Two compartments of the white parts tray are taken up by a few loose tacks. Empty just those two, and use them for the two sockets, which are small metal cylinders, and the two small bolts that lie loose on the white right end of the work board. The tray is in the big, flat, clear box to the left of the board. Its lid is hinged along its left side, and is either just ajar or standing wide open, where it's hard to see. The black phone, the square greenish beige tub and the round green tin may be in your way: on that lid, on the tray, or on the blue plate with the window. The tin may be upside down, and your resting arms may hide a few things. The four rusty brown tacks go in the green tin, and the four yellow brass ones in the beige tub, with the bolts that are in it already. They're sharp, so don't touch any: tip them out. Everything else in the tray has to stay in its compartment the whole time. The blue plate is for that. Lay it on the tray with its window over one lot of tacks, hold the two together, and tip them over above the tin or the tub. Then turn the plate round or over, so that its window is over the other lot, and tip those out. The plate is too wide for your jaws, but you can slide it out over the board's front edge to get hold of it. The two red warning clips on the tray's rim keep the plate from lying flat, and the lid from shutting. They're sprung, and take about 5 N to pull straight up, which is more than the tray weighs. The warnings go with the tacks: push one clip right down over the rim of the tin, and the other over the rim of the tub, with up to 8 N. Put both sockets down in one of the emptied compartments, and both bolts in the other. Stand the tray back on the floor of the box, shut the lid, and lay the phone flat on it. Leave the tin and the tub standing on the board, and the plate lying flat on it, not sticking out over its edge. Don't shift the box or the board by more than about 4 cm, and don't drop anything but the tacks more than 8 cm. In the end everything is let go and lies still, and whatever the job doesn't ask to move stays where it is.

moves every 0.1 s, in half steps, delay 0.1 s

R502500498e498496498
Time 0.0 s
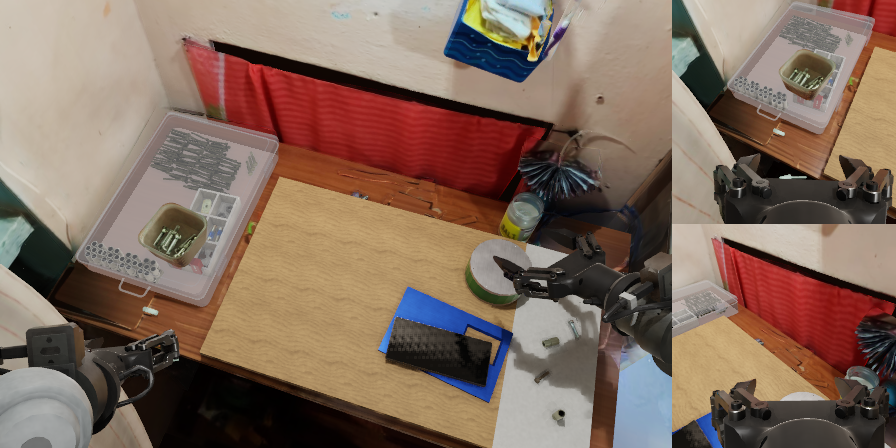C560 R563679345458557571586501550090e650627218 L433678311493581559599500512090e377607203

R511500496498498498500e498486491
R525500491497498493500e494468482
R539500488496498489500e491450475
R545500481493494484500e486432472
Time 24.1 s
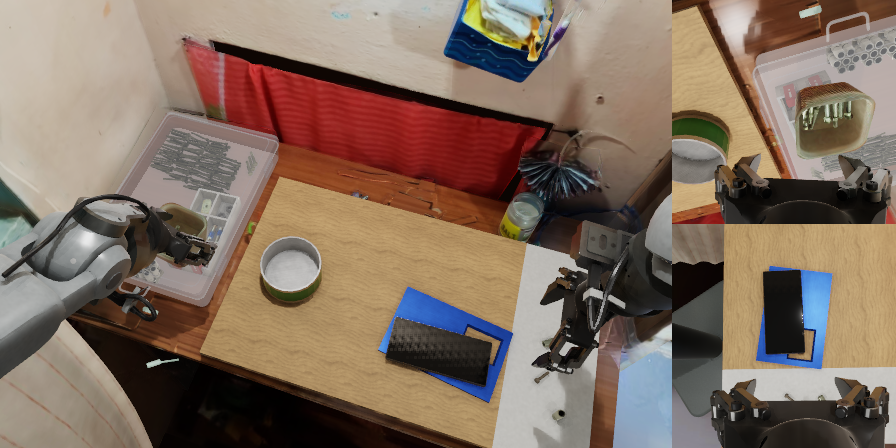C560 R566681311484599506530499595090e614558238 L441694360515584552416483551088e394592247

L490500506
L495500503
L497498503
hold
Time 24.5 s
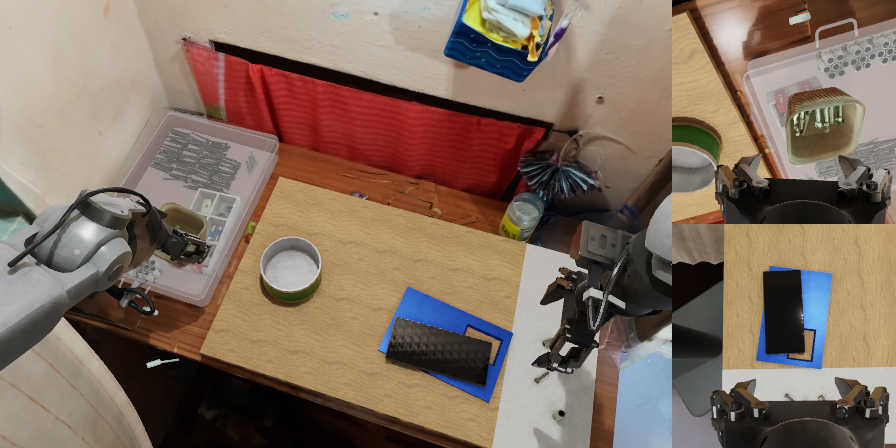C560 R566681311484599506530499595090e614558238 L439695360513585551416482551088e396590249

hold
hold
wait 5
L502516498500496502460
L504528499500494502460
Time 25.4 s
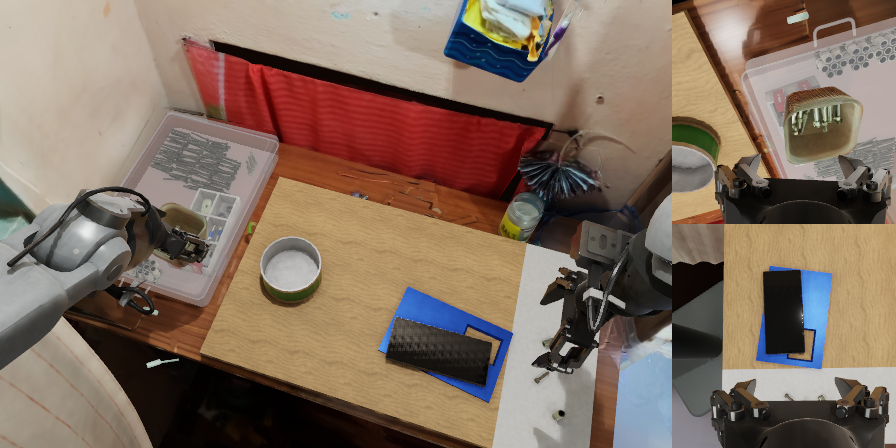C560 R566681311484599506530499595090e614558238 L438695361512585552416481550083e396590249

L512536494498496500460
L509522496498498500479
L509518498498498500491e511494513
L509516498e513494513
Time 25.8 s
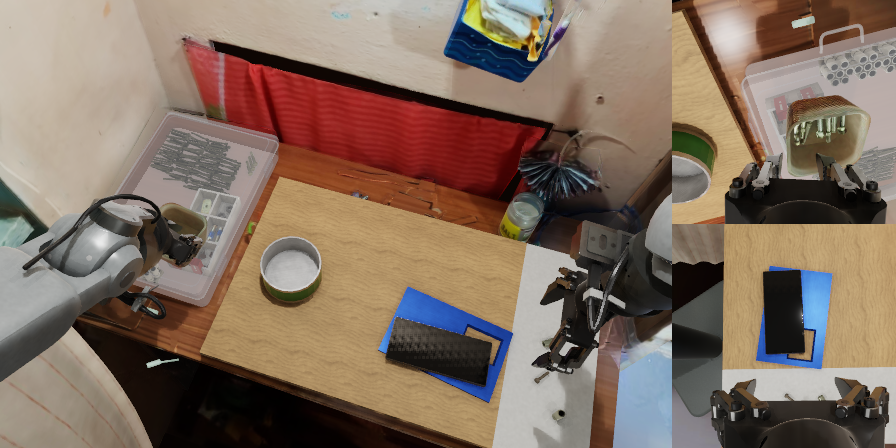C560 R566681311484599506530499595090e614558238 L439700361510585552414481548039e396592252

L501518496500496500500
L500514498
L505518495
L505514497500498500500
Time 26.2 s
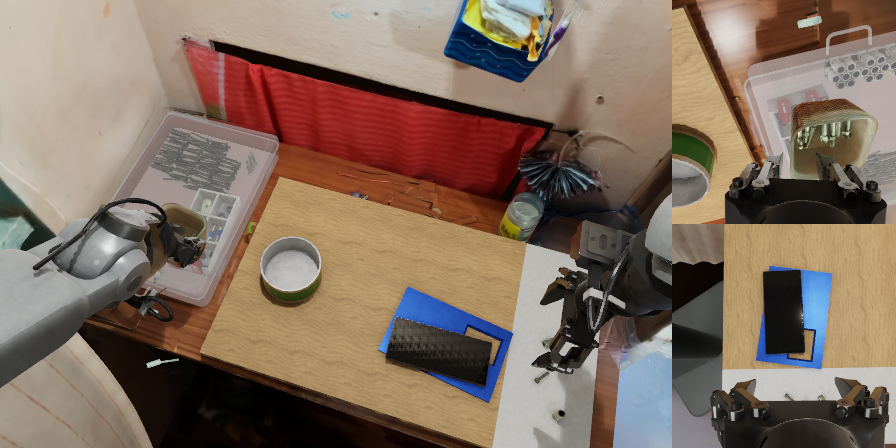C560 R566681311484599506530499595090e614558238 L439702361509585552413481546038e398592253

L505514497
L507514495e510498510
L507510497e508496508
L503506497
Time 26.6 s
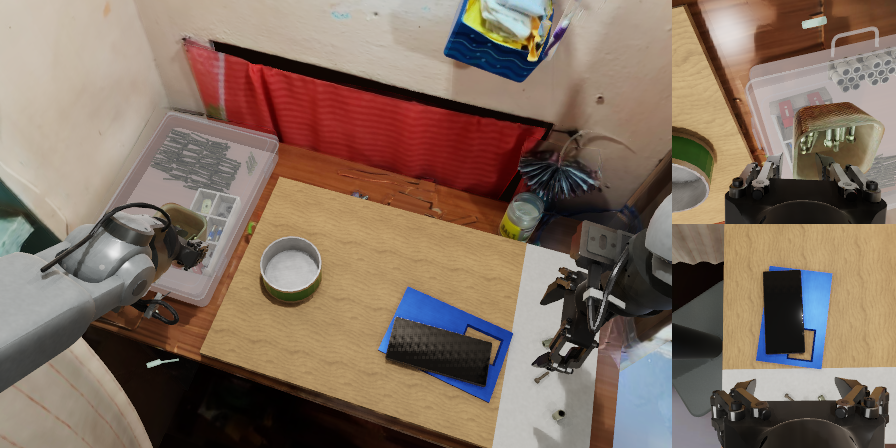C560 R566681311484599506530499595090e614558238 L440704361508585553413481545038e398592254

hold
hold
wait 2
L502500498498498500462
L500500498498498500462
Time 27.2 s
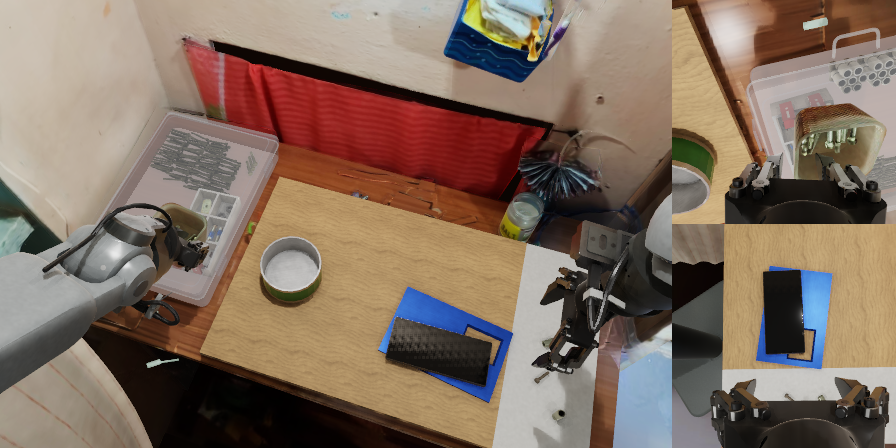C560 R566681311484599506530499595090e614558238 L440705361508585552413481545032e399592255

L500500500500500502474
L500498502500500500494
hold
hold
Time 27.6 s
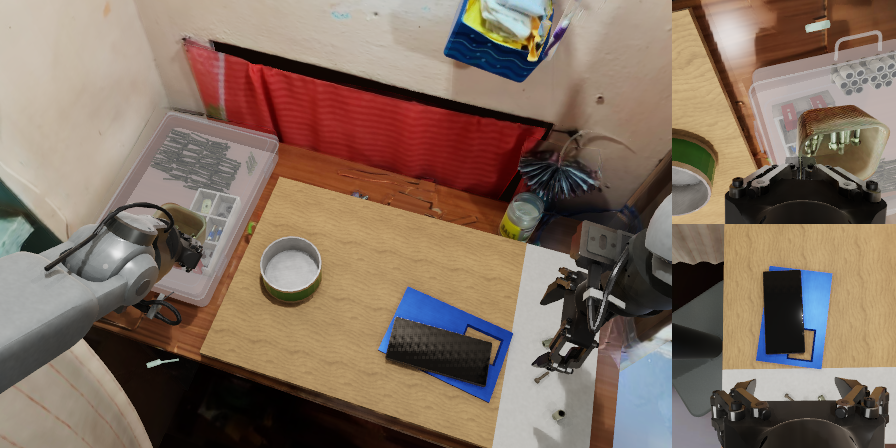C560 R566681311484599506530499595090e614558238 L440705360508585552413481545004e399591255

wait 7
L500470500
L500440500
L503450505
L503482503
L501504494
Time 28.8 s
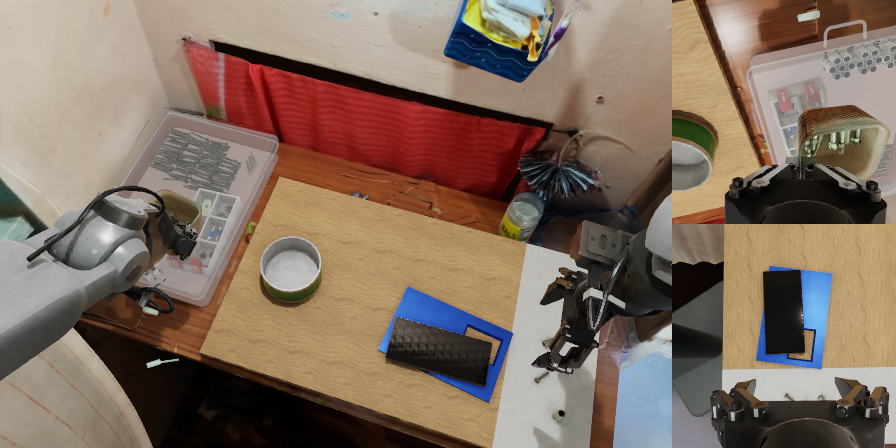C560 R566681311484599506530499595090e614558238 L440697361508585552412481544004e399588252

L501504496
L501504496
L501504496
L501504496
L501504496
hold
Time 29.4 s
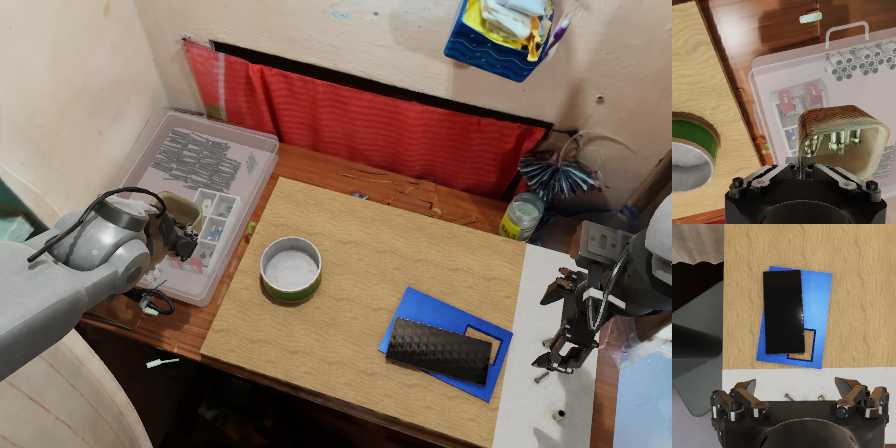C560 R566681311484599506530499595090e614558238 L440697361508585552412481545004e399588252

hold
hold
L544494506502512502497e513496515
L662478510503540505497e550486550
L799468491505572503497e592480584
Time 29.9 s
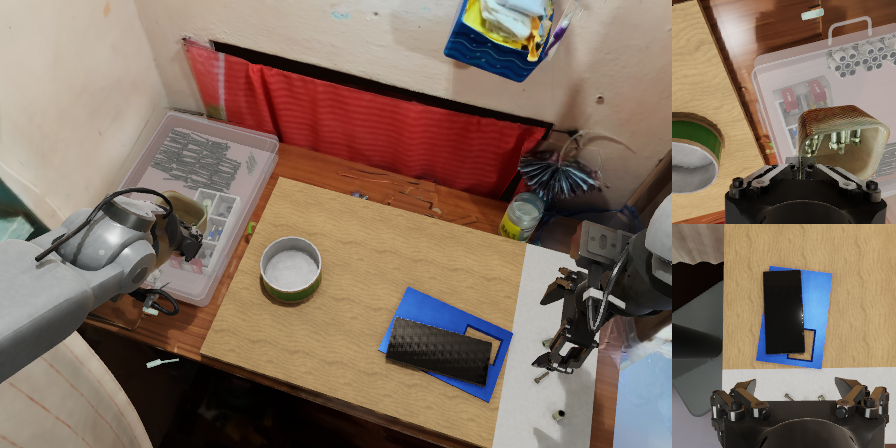C560 R566681311484599506530499595090e614558238 L447697361510585552416480550004e402588255

L717478483504552501497e565488558
L721490447500554502497e572494555
L749496421499564504497e592496564
L696490431498548498497e568496544
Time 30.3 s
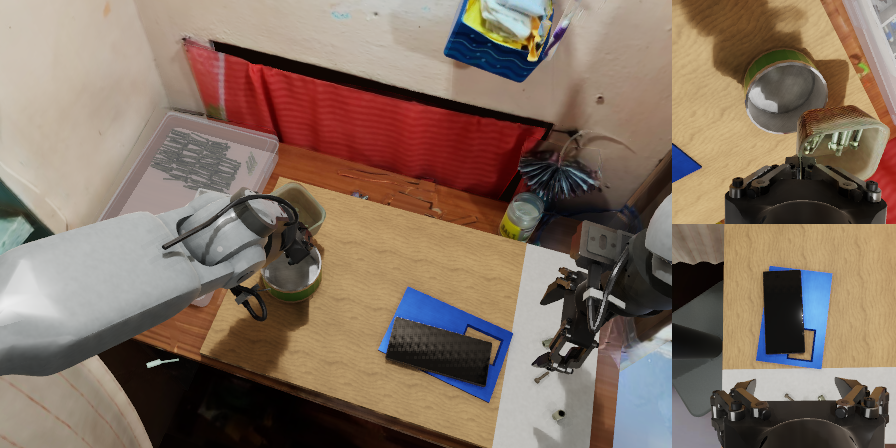C560 R566681311484599506530499595090e614558238 L497693355529585544445477580004e416585267

L589498458500524500497e533500520
L532500487502510502497e514502509
L525498489
hold
